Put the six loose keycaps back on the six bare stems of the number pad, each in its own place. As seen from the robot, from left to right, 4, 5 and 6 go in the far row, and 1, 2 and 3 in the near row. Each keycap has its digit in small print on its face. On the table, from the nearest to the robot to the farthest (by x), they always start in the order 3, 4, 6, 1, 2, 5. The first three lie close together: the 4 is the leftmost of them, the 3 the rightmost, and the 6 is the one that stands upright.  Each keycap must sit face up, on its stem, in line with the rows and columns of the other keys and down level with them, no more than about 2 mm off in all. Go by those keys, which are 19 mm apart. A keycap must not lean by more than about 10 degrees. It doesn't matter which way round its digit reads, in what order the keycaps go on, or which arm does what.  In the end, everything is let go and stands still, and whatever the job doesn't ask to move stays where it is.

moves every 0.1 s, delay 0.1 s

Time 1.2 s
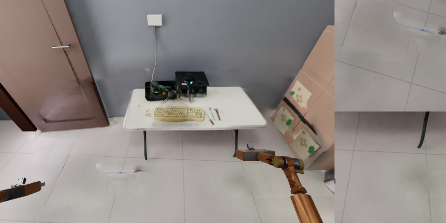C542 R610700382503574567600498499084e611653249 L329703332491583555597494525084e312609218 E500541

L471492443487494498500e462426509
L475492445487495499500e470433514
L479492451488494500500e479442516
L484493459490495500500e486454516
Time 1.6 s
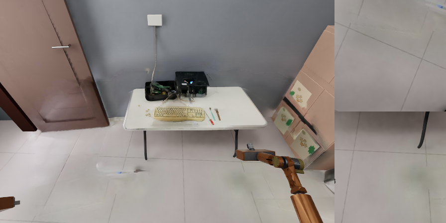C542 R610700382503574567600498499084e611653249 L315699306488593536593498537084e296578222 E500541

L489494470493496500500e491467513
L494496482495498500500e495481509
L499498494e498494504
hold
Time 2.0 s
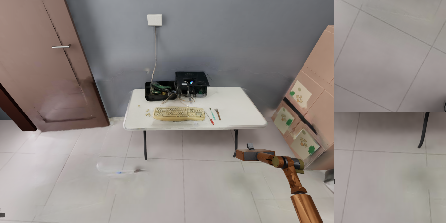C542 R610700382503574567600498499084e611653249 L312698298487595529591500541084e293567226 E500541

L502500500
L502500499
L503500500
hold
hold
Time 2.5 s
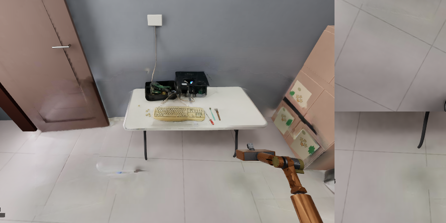C542 R610700382503574567600498499084e611653249 L312698297487595528591500540084e293566227 E500541

hold
B505499498
B509498496
B514497495
B517496495
B518495494
B519495493
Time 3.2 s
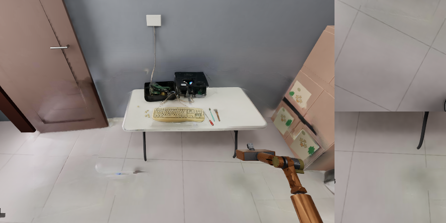C542 R612697385503574567600498499084e614649252 L315695300487595528592500540084e295563230 E500541

B519495494
B518495494
B518495494
B518495494
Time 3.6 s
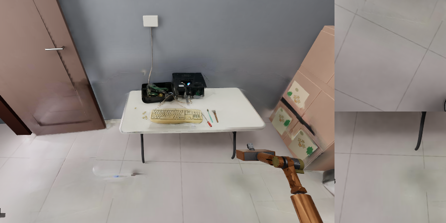C542 R613698386502574567600498500084e616650253 L316696298487595528591500541084e297564228 E500541

B518495493
B518495493
B518495494
B518495494
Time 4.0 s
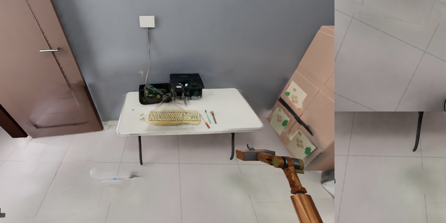C542 R614698384503574567600498499084e615650250 L316695299487595528592500540084e296564229 E500541

B519495494
B519495494
B519495493
B518495493
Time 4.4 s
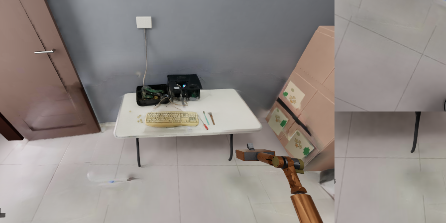C541 R612699386502574567600498500084e615651252 L315696298487595528591500541084e296565227 E500541

B518495494
B518495494
B518495494
B519495494
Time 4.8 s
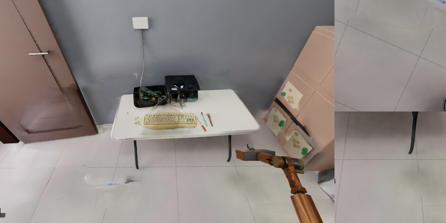C542 R611698385503574567600498499084e613650252 L314695301487595528592500540084e294564230 E500541

B519495493
B519495493
B518495494
B518495494
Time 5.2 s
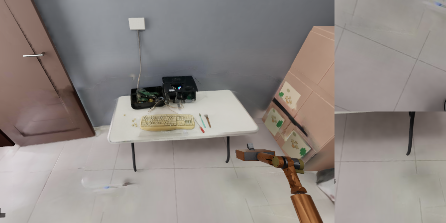C541 R613697385503574567600498498084e613649252 L315694302488595528592500540084e295563232 E500541

B518495494
B518495494
B518495493
B518495493
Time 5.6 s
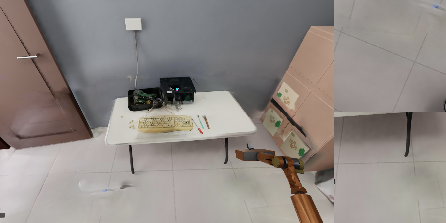C542 R613697387502574567600498499084e615649254 L316694300487595528591500541084e297563229 E500541

B518495494
B519495494
B519495494
B519495494
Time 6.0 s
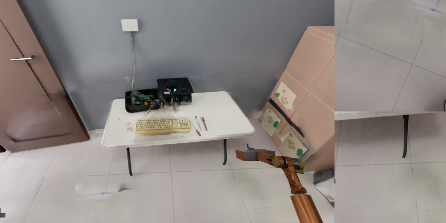C541 R610698388503574567600498499084e612650254 L313695302487595528591500541084e293564232 E500541

B518495494
B518495493
B518495494
B518495494
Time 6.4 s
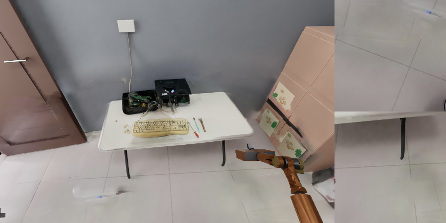C542 R613699384502574567600498499084e615652251 L316697297487595528591500541084e297565227 E500541

B519495494
B518495493
B518495494
B518495494
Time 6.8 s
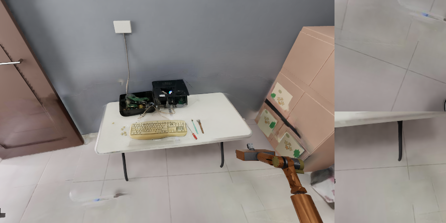C542 R611699387502574567600498500084e614651253 L315696299487595528591500541084e296565228 E500541

B518495493
B519495494
B519495494
B519495493
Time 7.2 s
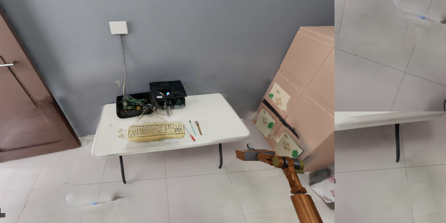C542 R618701382502574567600498499084e620653249 L321699296487595528591500541084e302567225 E500541

B518495494
B518495494
B518495494
B518495494
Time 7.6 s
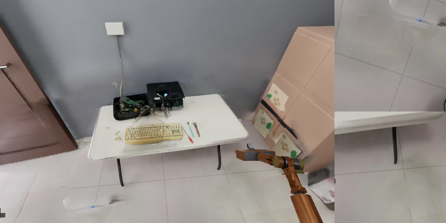C541 R614697387502574567600498499084e616649254 L317694301487595528591500541084e297563231 E500541

B519495493
B519495493
B519495494
B518495494
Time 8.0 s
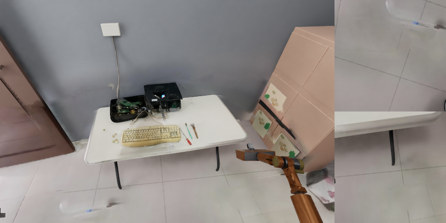C541 R611701388502574567600498500084e614653254 L314698299487595528591500541084e295567229 E500541

B518495494
B518495494
B518495494
B518495493
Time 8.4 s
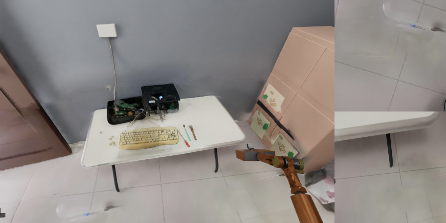C541 R613695390502574567600498500084e616647257 L316692301487595528591500542084e297561231 E500541

B518495493
B518495493
B519495494
B519495494
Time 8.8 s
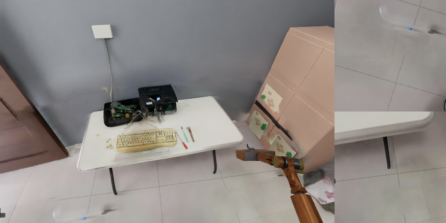C542 R612700383501574567600498501084e617652250 L317697292487595528591500542084e298566221 E500541

B519495494
B518495494
B518495494
B518495494
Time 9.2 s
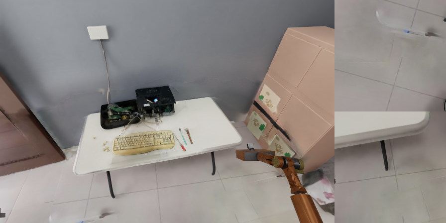C542 R615700384502574567600498499084e617652251 L318697298487595528591500541084e298566227 E500541

B518496493
B519496493
B519496494
B519495494
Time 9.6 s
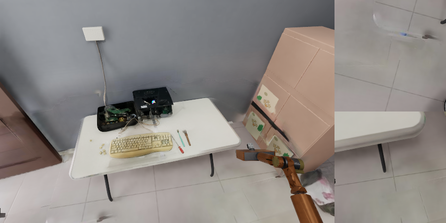C542 R611702384502574567600498499084e613654251 L314699297487595528591500541084e295568227 E500541

B518495494
B518495494
B518495494
B518495493
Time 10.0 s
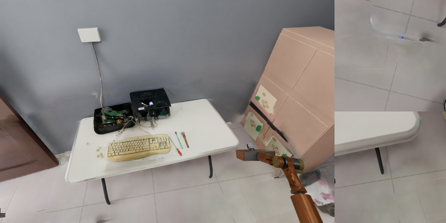C542 R617697386503574567600498499084e618649252 L319694300487595528591500540084e300563230 E500541

B519495493
B519495493
B519495494
B518495494
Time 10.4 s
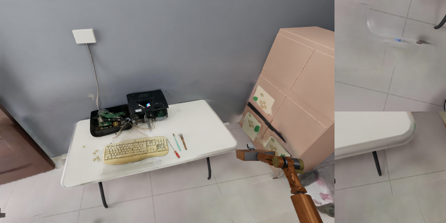C542 R614700385503574567600498499084e615652252 L316698300487595528592500540084e296566230 E500541

B518495494
B518495494
B518495494
B519495494
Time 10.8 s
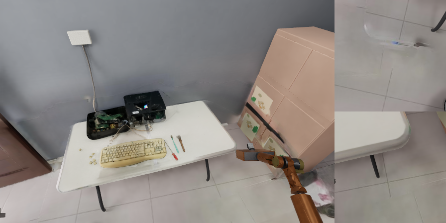C542 R616698384503574567600498498084e617650251 L318695300487595528592500540084e298564229 E500541

B519495493
B519496493
B518496494
B518496494
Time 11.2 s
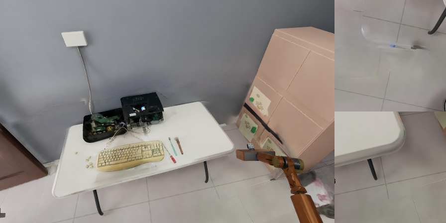C542 R614696385502574567600498500084e617648252 L318693296487595528591500542084e299562225 E500541

B518495494
B518495494
B518495494
B518495493
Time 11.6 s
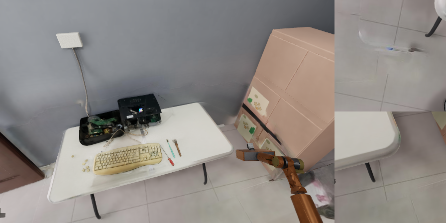C542 R612705385502574567600498499084e614657252 L315702298487595528591500541084e296571228 E500541

B519495493
B519495494
B519495494
B519495494
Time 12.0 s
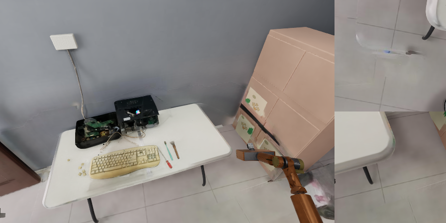C542 R612699385502574567600498499084e614651251 L315696299487595528591500541084e295565228 E500541

B518495494
B518495493
B518496493
B518496494
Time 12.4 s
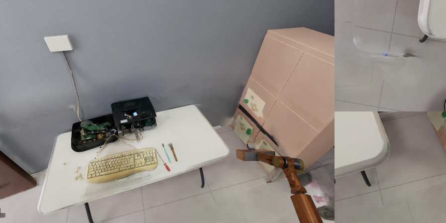C541 R613698387502574567600498499084e615650254 L316695301487595528591500541084e296564230 E500541

B518496494
B518495494
B518495494
B519495493
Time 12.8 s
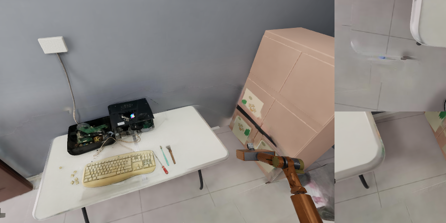C542 R612699386502574567600498500084e615651253 L316696299487595528591500541084e297565228 E500541

B519495493
B519495494
B519495494
B518495494
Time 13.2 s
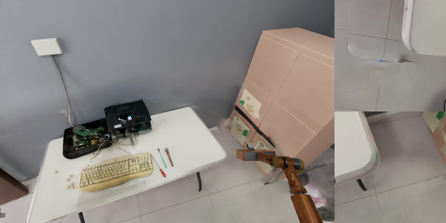C542 R611698385502574567600498499084e613650252 L314695299487595528591500541084e295564229 E500541

B518495494
B518496493
B518496493
B518496494
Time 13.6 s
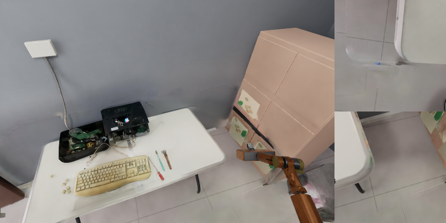C541 R613698386503574567600498499084e614650253 L315695302487595528592500540084e296564231 E500541

B519495494
B519495494
B519495494
B519495493
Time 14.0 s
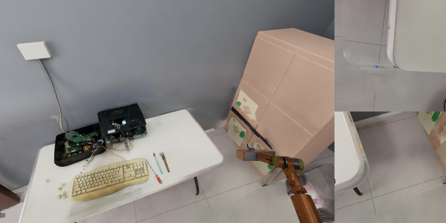C542 R614701386502574567600498499084e616653253 L317698300487595528591500541084e298567230 E500541

B518495493
B518495494
B518495494
B518496494
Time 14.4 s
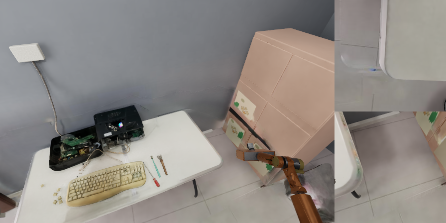C542 R615702384502574567600498500084e618655251 L318700296487595528591500541084e299568225 E500541

B518496494
B519496494
B519495494
B519495493
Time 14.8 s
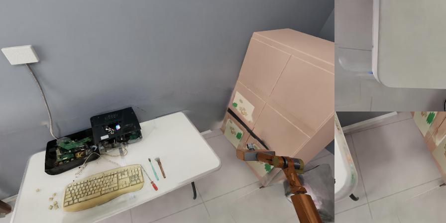C541 R612696386502574567600498499084e615649253 L315694300487595528591500541084e296562229 E500541

B519495493
B518495494
B518495494
B518495494
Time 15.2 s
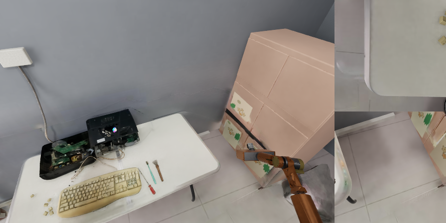C542 R613699383503574567600498498084e613652249 L315697300488595528592500540084e295565230 E500541

B518496494
B518496493
B518496493
B519495494
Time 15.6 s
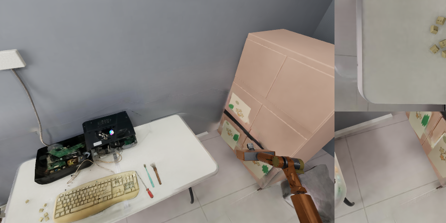C542 R612699383503574567600498498084e613651250 L314696299487595528592500540084e294565229 E500541

B519495494
B519495494
B519495494
B518495493
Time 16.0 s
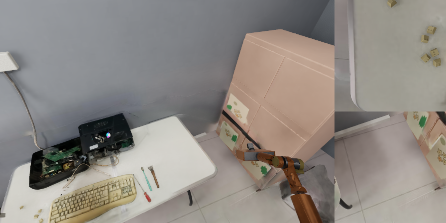C542 R614699387502574567600498500084e617651254 L317696298487595528591500542084e299565227 E500541

B518495493
B518496494
B518496494
B519496494
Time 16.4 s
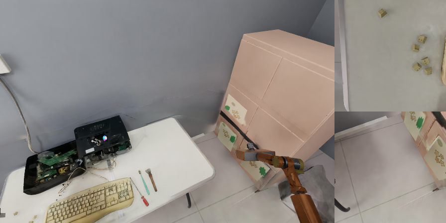C542 R613698386502574567600498499084e615650253 L316695300487595528591500541084e297564229 E500541

B519495494
B519495493
B519495493
B518495494
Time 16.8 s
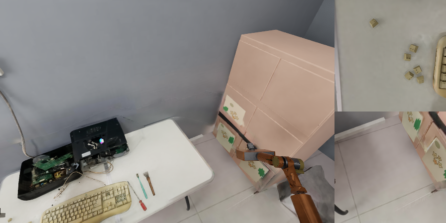C542 R614699388503574567600498498084e615651255 L316696305488595528592500540084e296565235 E500541

B513497495
B509498497
hold
hold
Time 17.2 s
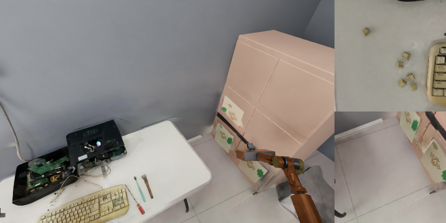C541 R617696384502574567600498500084e619648251 L320693297487595528591500541084e301562226 E500541

hold
hold
hold
E826571
E826571
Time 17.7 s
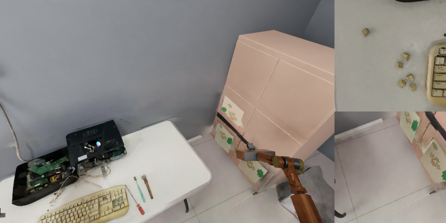C541 R616696384502574567600498500084e619648251 L320693296487595528591500541084e301562225 E507543

E779524
E708501
E637500
E565500
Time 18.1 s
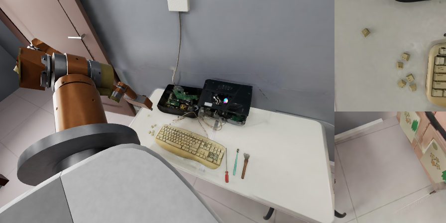C550 R685699241553574541563498422084e583651155 L430696416514595528589500455084e363565387 E555556

E515500
hold
hold
L499505504499498501487
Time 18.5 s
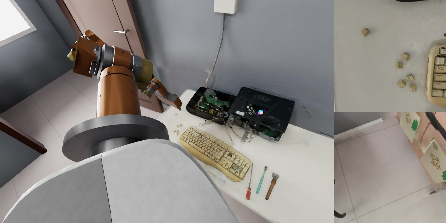C549 R683698199561574527542498409084e564650140 L478695430520595524576500435084e407564418 E565556

L498510508497497501487
L499517515492491503483
L498524521487484505486
L499524521486483506483
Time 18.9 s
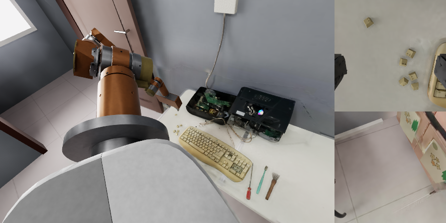C549 R683698199561574527542498409084e564650140 L476702433513598515583498444061e413565421 E565556

L504514516490487503486
L503513518490486503495
L502513513489487504500
L505519514486482504486
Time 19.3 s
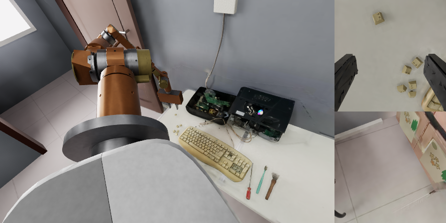C549 R683698198561574526542498409084e564650140 L474710442503600499594497465046e428571426 E565556

L502527518481478506487
L502531516483479505485
L505533512486482504487
L503530508492491502500
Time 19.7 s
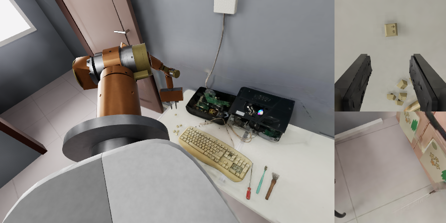C549 R683698198561574526542498409084e564650140 L473721449498597477600500492025e435588423 E565556

L506526502497497499500
L502518500
L502510498
L501504498
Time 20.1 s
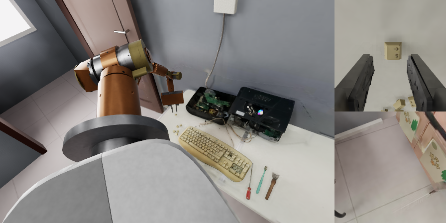C549 R683698198561574526542498409084e564650139 L474731450499596472600500498022e445603418 E565556

hold
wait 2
L500505499
L500510497
L500511496
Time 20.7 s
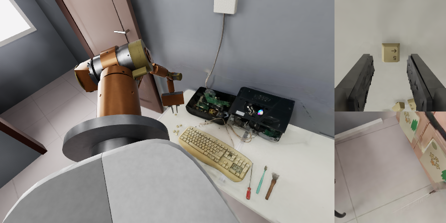C549 R683698198561574526542498409084e564650139 L474733449499596471600500498022e446604417 E565556

L500511497
L500508498
L501504498
hold
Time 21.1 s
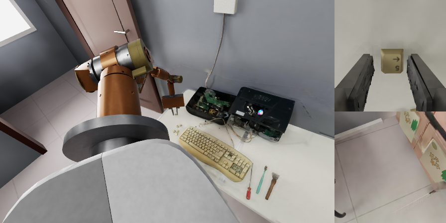C549 R683698198561574526542498409084e564650139 L474737448499596471600500498022e448608415 E565556

hold
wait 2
L500500500500500501489
L500500500500500501489
hold
